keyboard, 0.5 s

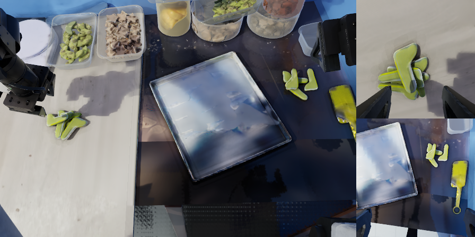R 243 386 315, -9 89 45, 99 3 14, 90. L -344 607 368, 0 100 9, 21 -9 97, 50. Camera 688, -4 88 46, 100 5 0

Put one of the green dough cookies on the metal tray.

L> f7 w4 k3 q7
